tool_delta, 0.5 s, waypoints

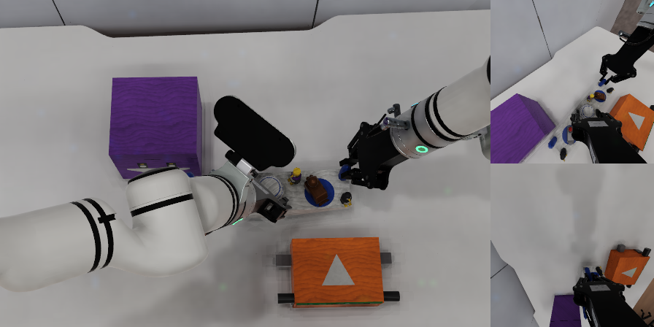R 141 854 273, -42 91 -2, 5 0 -100, 13. L 28 860 244, 29 90 31, 74 0 -67, 50. Camera 931, 0 95 31, 100 0 0

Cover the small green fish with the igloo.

R500500500500500500487 L495499462500500500501
